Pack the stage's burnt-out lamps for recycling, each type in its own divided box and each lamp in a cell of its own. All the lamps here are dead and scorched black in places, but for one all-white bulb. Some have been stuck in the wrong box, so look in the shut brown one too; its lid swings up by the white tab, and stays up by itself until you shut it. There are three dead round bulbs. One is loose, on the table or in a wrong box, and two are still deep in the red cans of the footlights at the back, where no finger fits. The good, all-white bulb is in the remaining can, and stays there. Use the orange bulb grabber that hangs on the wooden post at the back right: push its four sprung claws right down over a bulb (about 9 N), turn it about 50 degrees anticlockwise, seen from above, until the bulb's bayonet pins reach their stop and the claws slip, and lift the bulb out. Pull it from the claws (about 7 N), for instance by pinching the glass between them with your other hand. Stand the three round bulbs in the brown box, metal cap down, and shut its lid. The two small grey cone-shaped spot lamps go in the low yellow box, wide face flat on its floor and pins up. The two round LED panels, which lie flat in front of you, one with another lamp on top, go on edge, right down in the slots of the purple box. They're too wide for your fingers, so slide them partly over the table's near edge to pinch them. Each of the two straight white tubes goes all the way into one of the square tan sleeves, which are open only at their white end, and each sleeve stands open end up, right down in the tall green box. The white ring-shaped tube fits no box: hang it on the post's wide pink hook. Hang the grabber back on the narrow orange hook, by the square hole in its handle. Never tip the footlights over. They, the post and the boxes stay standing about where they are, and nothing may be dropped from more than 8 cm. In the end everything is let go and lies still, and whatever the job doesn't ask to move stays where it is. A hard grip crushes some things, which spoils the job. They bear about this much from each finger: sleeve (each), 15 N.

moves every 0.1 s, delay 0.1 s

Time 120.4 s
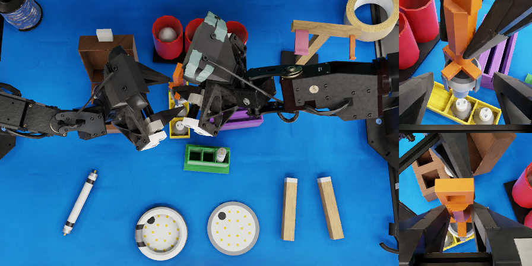C579 R500642297429566525533501594017 L501653296578552536543499410052

L508506503
L508507503502500499500
L507507503
L506506503501500499500
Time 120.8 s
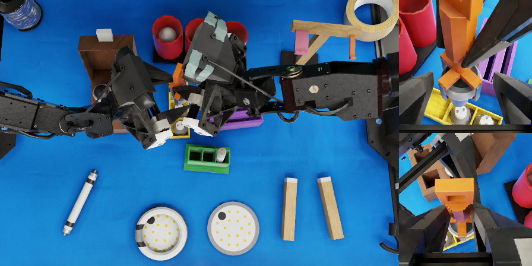C579 R500642297429566525533501594017 L504654297579550536543498410052

L504504503
L502503502
L501502501
L500502501
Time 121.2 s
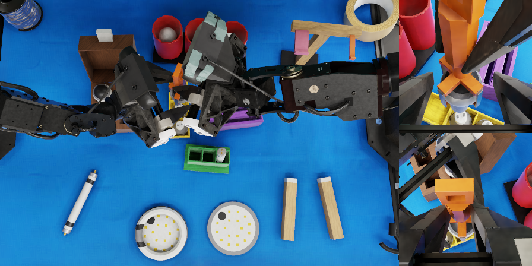C579 R500642297429566525533501594017 L505655297579549536543498410052

L500502500501500501460
L500502500500500500460
L500501501500500500460
L500501499500500500465
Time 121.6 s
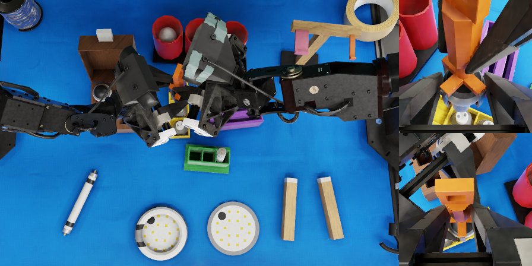C579 R500642297429566524533501594017 L505655298579549537543498410035

L500500499500500500465
L500500499500500500465
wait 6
R499495499500500501490
R498490500
R498487500
R498484501
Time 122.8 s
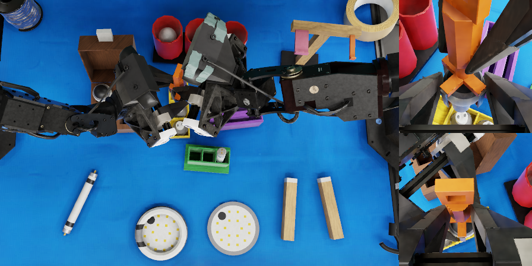C579 R500642297429567525533500594017 L505655298579549537543498410035

R495468500500501505490
R493453500500501507490 L499502500
R492441499500500508490 L498503500
R493433499500499508490 L498503499
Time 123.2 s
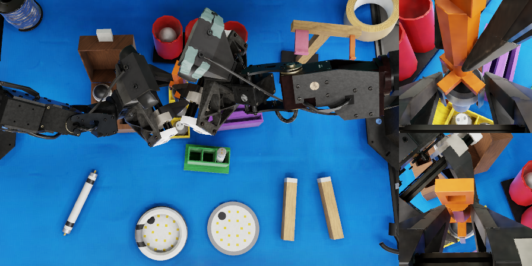C579 R499633297428565525533500594017 L505655298579549537543498410035

R498452499500499505490 L498503500
R503480500499500500490
R505494499499500498490
R503494500
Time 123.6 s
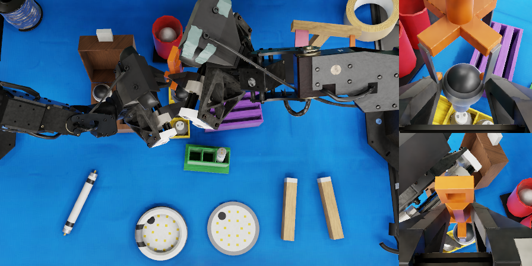C579 R499627297429566525533500594017 L505655297579550537543498410035

R501491499
R500490499
R499490499
R500489500
R499490500
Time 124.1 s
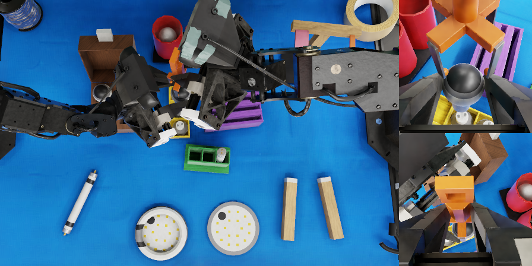C579 R500627297429566524533500594017 L505655298579550537543499410035

R500491500
R500495500
R500497500
R500498501
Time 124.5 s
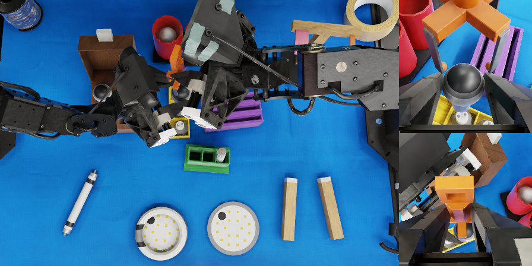C579 R500625296428565524533501595017 L505655298579549537543498410035

hold
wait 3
R516498494496507495490 L490500493500501500490
R532495489492514491490 L480500486500502501490
R556495483489524487490 L476496495497485495490
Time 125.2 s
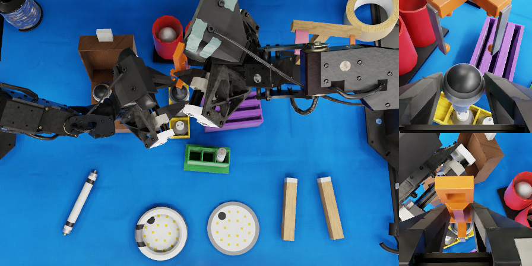C579 R507624296436572529544504590017 L501656295578550538545498411035

R572497478488530485490 L476492510494468490490
R582504485492536485490 L474495519493457490490
R587511492497538486490 L474499519493454492490
R588521502504538488490 L466503510495453494490
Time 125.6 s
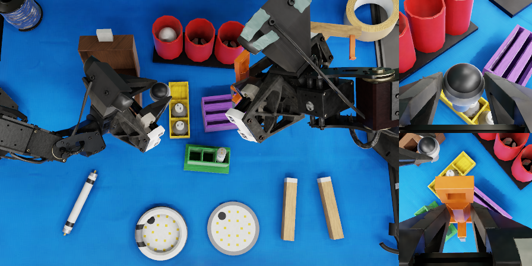C579 R535623291463583542579504561017 L491655300557546568581485443035

R588526507509538491490 L457506503497452497490
R585532514514537496490 L445507490500453501490
R582537517518536499490 L438507481502454505490
R572546520521531502490 L444512478503463507490
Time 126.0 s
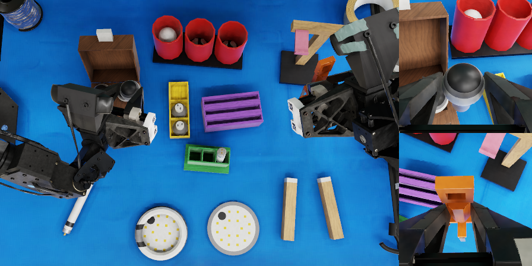C579 R563633295488577563598500518017 L471657297512545588599485494035

R564554520522527503490 L454516478503471507490
R544563517517517501490 L474519487503484506490
R527568512512509498490 L488518494503493505490
R520554518509505494490 L498513498501498501490
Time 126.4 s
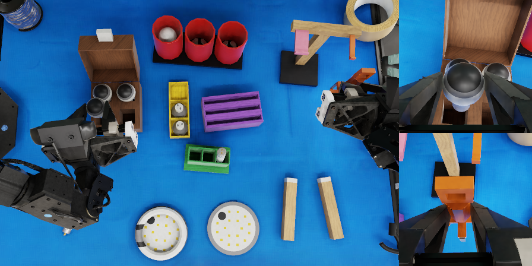C579 R576650299498567574600506497017 L462662293492543590599491513035

R520537525507504492490 L502508498499499499490
R514521527505503494490 L503504499
R508513527503502498490 L502502499
R503508518503499498490 L502501500
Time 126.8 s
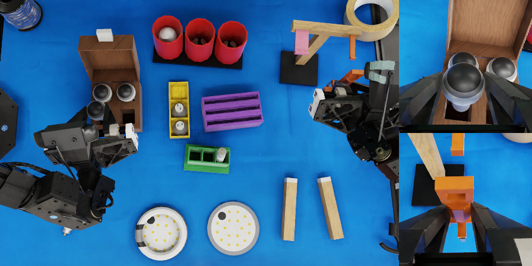C579 R578659306501565576600504495017 L462664292492543590599491514035

R502505512503497497490
R504504507503498496490
R506504506503499496490
R508504506503500495490
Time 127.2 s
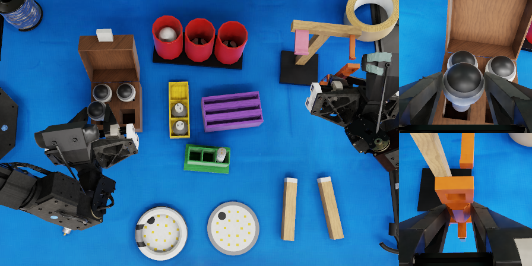C579 R576659307498565576600506498017 L462664292492544590599490513035

R508504506504500495490
R508504506504501495490
R508504506503501496490
R507504505503501496490
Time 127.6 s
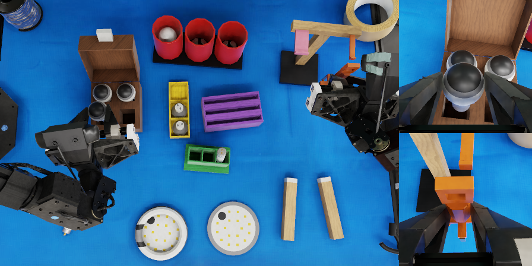C579 R578660308500564577600503498017 L462664292492544590599490513035

R504502503502501498490
R502501502
hold
hold
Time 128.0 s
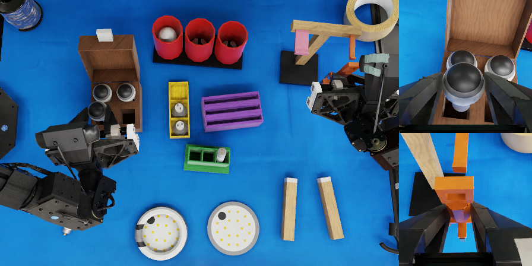C579 R578660309501563578600502497017 L463664292492544590599490514035

hold
hold
L501500498
L502500497
L501500497
L500500498
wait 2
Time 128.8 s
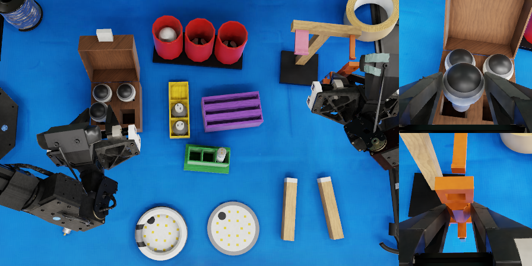C579 R578660309501563578600502497017 L463665292491543590599491514035

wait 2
L499504500501500502490
L498507500502501503490
L498509501503501504490
L499506500
L499505500502500502490
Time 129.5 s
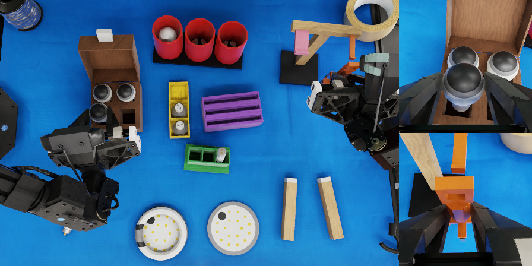C579 R578660309501563578600502497017 L462667292490541591599494514035

L498506500502500503490
L498507501502500503490
L498507501502500503490
L498505500
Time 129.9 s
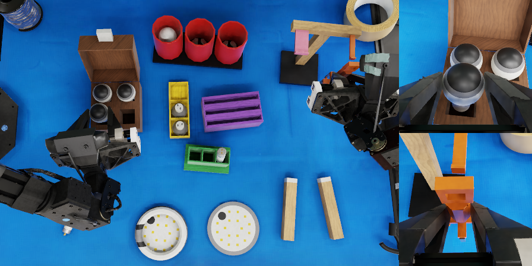C579 R578660309501563578600502497017 L462669292488538592599497514035

L499502500
hold
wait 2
L499504500499500499490
L500507499
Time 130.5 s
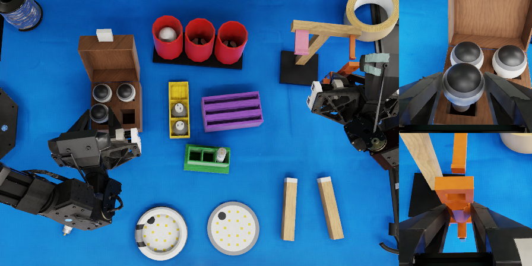C579 R578660309501563578600502497017 L462670292488539592599497514035

L500509499499501498490
L500507500
L500507500
L499508501500501499490
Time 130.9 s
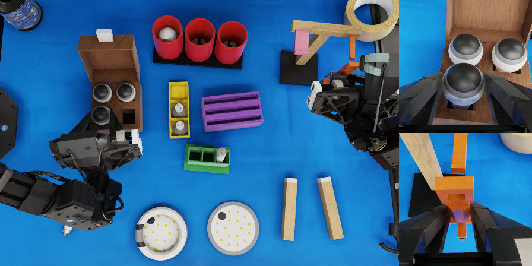C579 R578660309501563578600502497017 L462672292489540591599495514035

L499509501
L499506501
L499503501
L498501501500501500514
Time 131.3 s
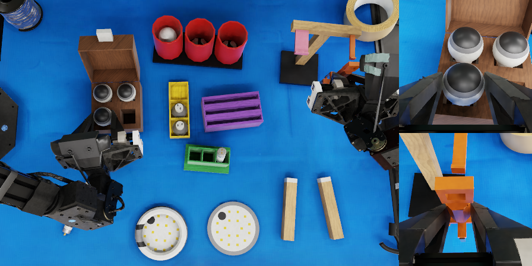C579 R578660309501563578600502497017 L463674292490540591599494514035

L499501501500501500513
L499501501500501500512
L498500501
L498500501
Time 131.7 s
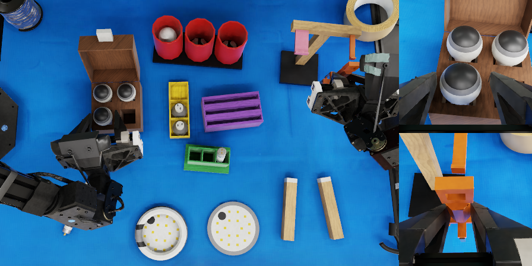C579 R578660309501563578600502497017 L462675292491540591599494513047

hold
hold
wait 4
L500491494
R500500501 L501485489
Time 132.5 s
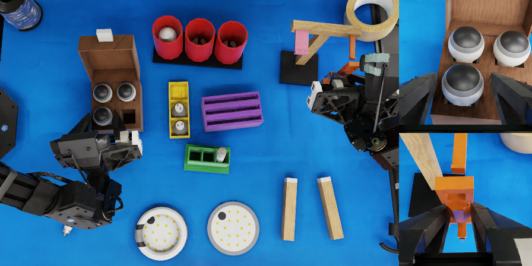C579 R578660309501563578600502497017 L462674291490539591599495513047

R500500502 L501481487
R501500502 L503483487
R500500502 L504485488
R500500502 L504488490
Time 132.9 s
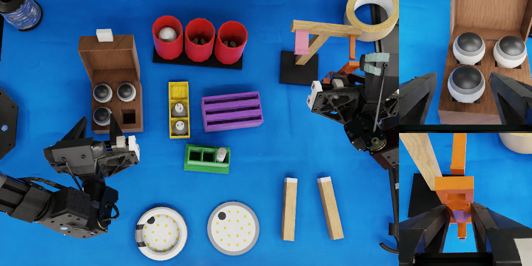C579 R578660309501563578600501497017 L462669288490539592599495512047

R499499502 L504489492
R500499502 L504490492
R500500502 L504490493
R500500504 L504493494
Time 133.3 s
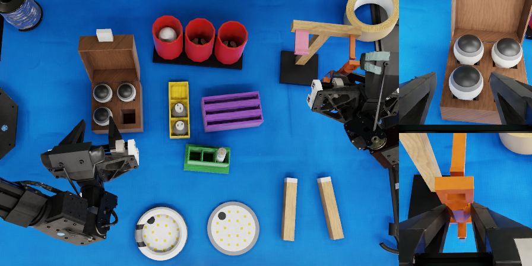C579 R578660309501563578600502497017 L462667286490539592599495513047

R500500505 L504495496
R500499504 L503497496
L504497497
L504497497
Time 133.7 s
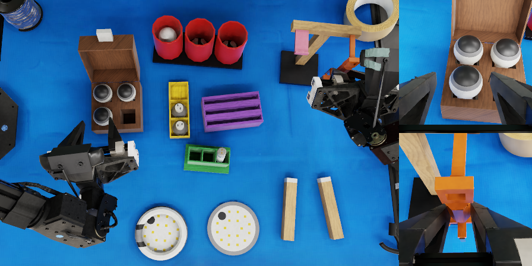C579 R578660311501563578600502497017 L462666286490539592599495513047

L504497497
L502498498
hold
hold
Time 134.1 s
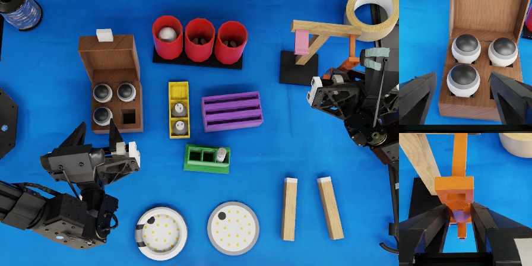C579 R578660311501563578600502497017 L463666285491540591599494513047

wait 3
R501500502
R502500503500501500490
R502500504500502500490
R502500504500503500490
R502500503
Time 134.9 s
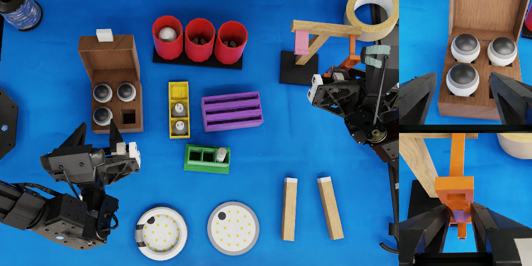C579 R579660312503563578600502495017 L463665285491540591599494513047

R501500501
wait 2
R500500500
R499500501
R499500503500502500490
R499500504500504500490
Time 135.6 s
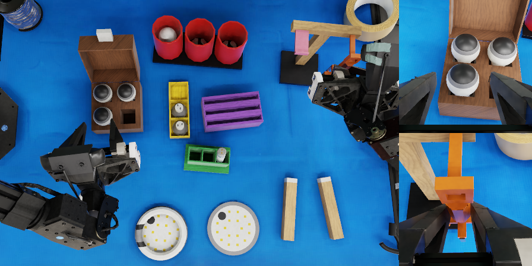C579 R579660313504563578600502494017 L463665285491540591599494513047

R499499506500505500490
R499499506500505501490
R499499507500506500490
R499500507500506500490
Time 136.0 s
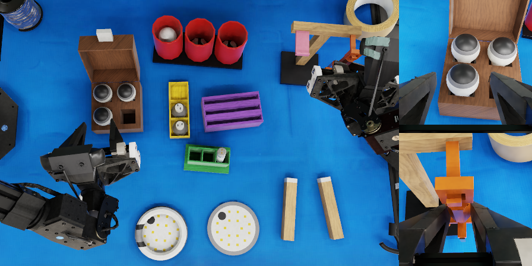C579 R580660315508563577599501488017 L463665285491540591599494513047

R498500505500504500490
R499502503500503499490
R499504502500502498490
R499503501
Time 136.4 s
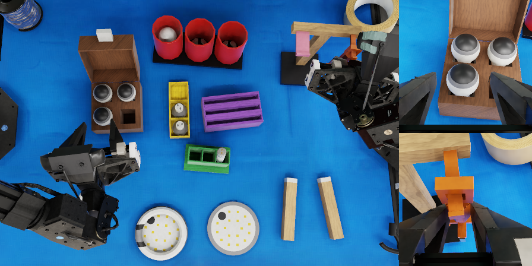C579 R581661317513562577599499484017 L463665285491540591599494513047

R498501500
R497500499500500500524
R497500499500500500524
R497500499500500500520
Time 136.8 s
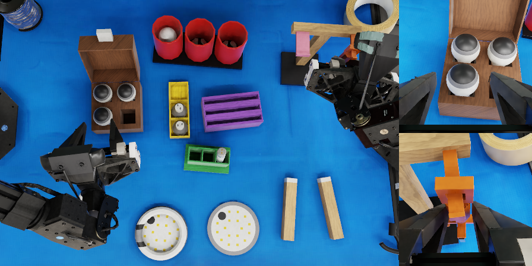C579 R581661317514562577599498484038 L463665285491540591599494513047

R497499499
R498499500
hold
hold
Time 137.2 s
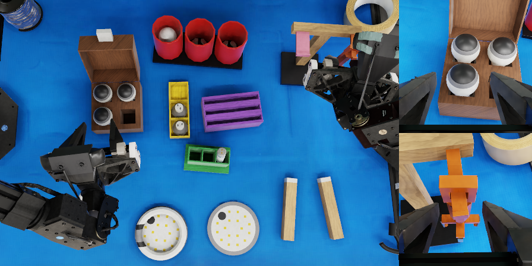C579 R580661317514562577599499484039 L463665285491540591599494513047

hold
hold
hold
hold
hold
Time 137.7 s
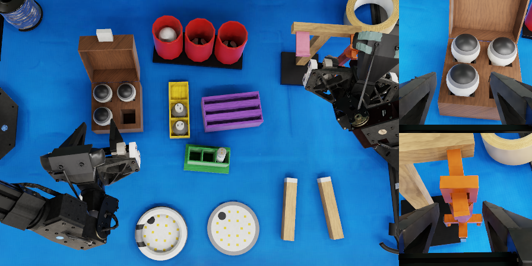C579 R580661317514562577599498484039 L463665285491540591599494513047

hold
hold
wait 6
R498495493499495505500 L499491506494499510500
R497490486498491509500 L498483513488498520500
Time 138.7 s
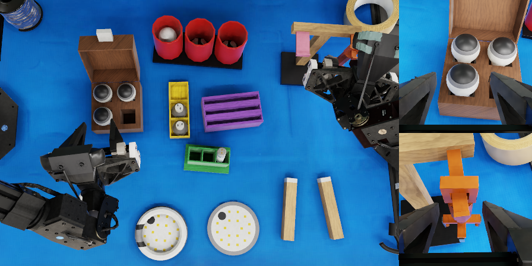C579 R580661317513562577599500484039 L462665285490541591599499512047

R493478467495489510500 L498475521479498528500
R490469451492490508500 L497472524474499532500
R477471438485495504500 L498472524469503531495
R467477432479498501500 L499474522466506529495
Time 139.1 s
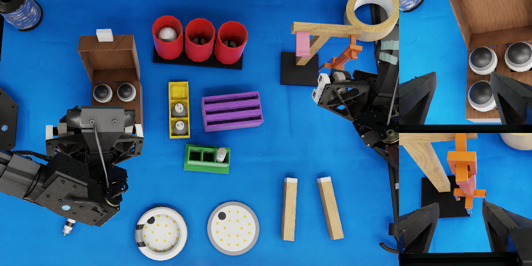C579 R576652302498570571599509494039 L461656292471558576591541503046

R461484429475500499500 L501477522463510524494
R460487426474499499500 L503479522462512520500
R462490422474498499500 L506482522461516514500
R463491421474497500500 L508485522461519510500
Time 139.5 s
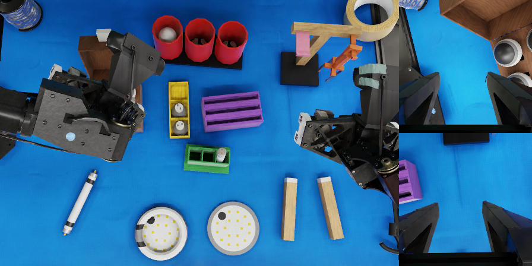C579 R563647278500588548600505492039 L461649300460578548572559463041

R466493420474496500500 L511488524462523504495
R466493418473495500500 L512490526463525499495
R470494421474494500500 L513493530466529492494
R474494425476494500500 L514495533470531487500
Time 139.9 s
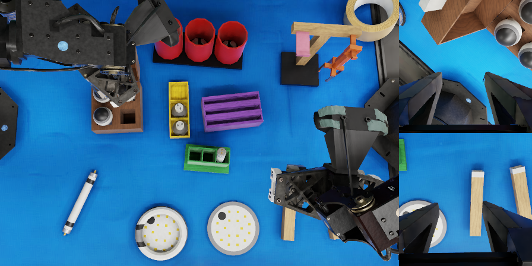C579 R552645252500598519600501496039 L464646309467593519548533419036

R481495439481495501500 L514498533476531482500
R486495450484495501500 L514500534481530480500
R493495468490497501500 L511502530487525481500
R497495483494498501500 L507505526492521484500
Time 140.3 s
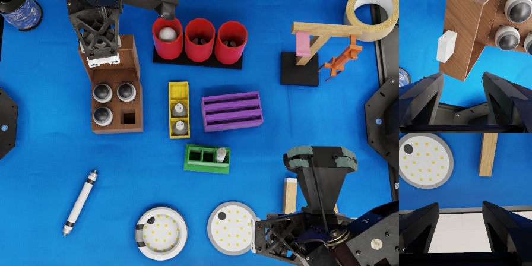C579 R546645235501600502600499500039 L468646322493600501512501401034

R500495491497499502500 L504504514496511490500
R500495493 L503502506498504495500
R500495493 L503502500
R501495494 L503502499
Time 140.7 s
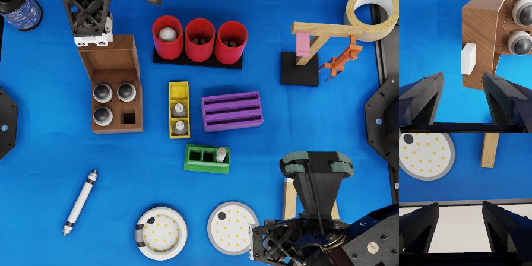C579 R546645234501600501600499501039 L468646325499600499505499400034

R501496495 L503502500
R501496497 L502502500
R500496498 L501502500
R500496499
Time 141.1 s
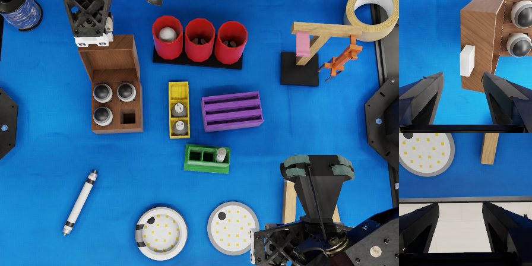C579 R546645233500600500600500501039 L468646324500600498505498400034

R500497500
hold
hold
hold
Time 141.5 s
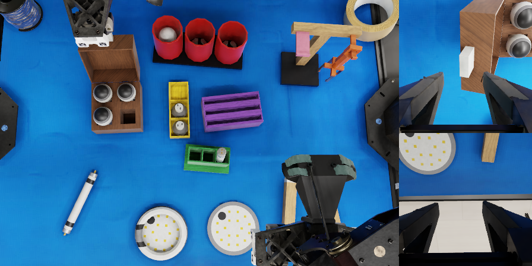C579 R546644233499600499600501501039 L469646324500600498505498400034

hold
L498505499
L496512497499500502500
L497516497
L498519498
L500519499
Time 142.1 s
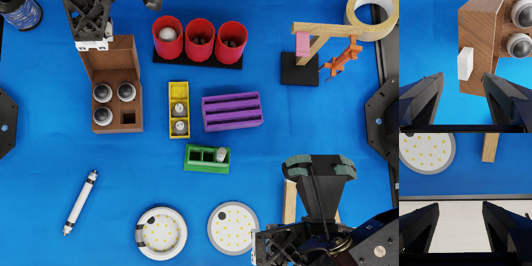C579 R546644233499600499600501501039 L467652324499600498505498400034

L502517499
L503510495502499499493
L505504491503499498493
L504498484506500499493
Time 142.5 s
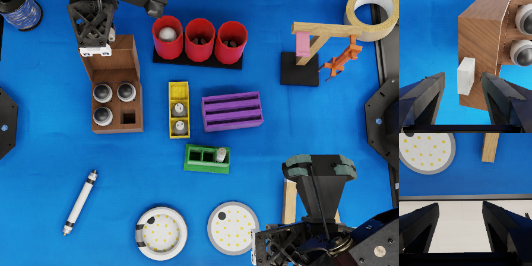C579 R546644233499600499600501501039 L468655323499600499506499400028

L503492480509500499500
L503490474513501500500
L503490470515501500500
L503492466518502500500
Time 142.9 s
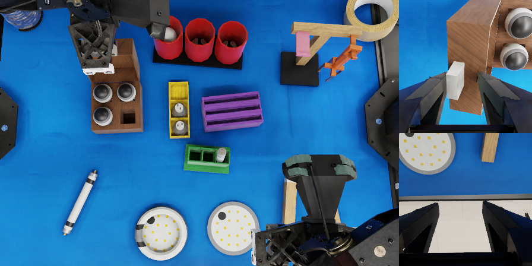C579 R546644233499600499600501501039 L469653314498599515507515401025

L502494465519502500500
L502497466521502500500
L501499468522501500500
L502503469523501500500
